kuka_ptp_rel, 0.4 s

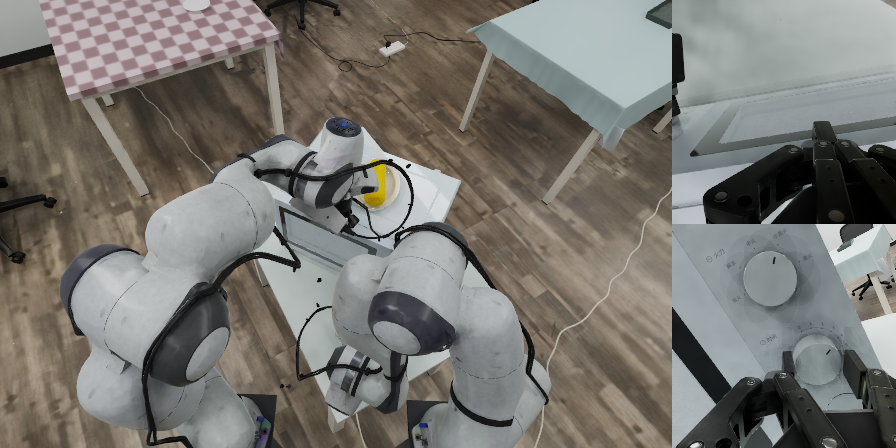R joints 44 27 22 -158 -90 80 31, 338 -138 114, 90 -43 1, -37 -80 -48, 44. L joints -43 -7 14 -128 4 119 2, 434 37 260, -2 3 -100, 57 82 1, 0. Camera -135 28 1129, 56 1 -83, 4 -100 2

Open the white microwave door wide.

R: PTP_REL {A1 1.23, A2 0.69, A3 3.17, A4 0.31, A5 4.00, A6 -1.28, A7 0.49}
R: GRIP(57.2)
L: PTP_REL {A1 0.01, A2 2.82, A3 0.18, A4 3.38, A5 -0.66, A6 -0.63, A7 0.40}
